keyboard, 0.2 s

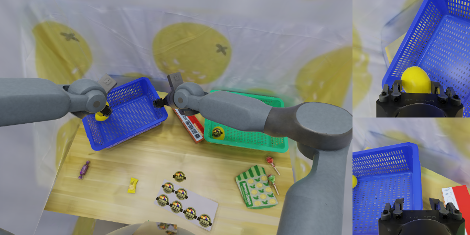R -81 758 477, -41 81 43, 87 21 44, 53. L -314 697 415, -25 88 40, 76 44 -49, 56. Camera 863, 0 88 47, 100 0 0

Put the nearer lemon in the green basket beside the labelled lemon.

R> d10 r13 s15 k1 e1 z41 L> d28 r1 s1 i1 e1 l3 x41
